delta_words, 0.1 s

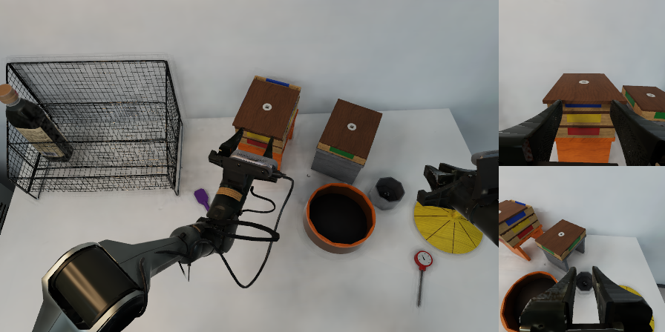R 339 545 305, -13 53 84, 99 -1 15, 21. L 12 598 413, 34 0 94, 94 0 -34, 60. Camera 792, 0 87 50, 100 0 0

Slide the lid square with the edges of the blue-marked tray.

R right 0 tipaway 0 close 1 L right 1 up 1 away 3 tipaway 0 open 1
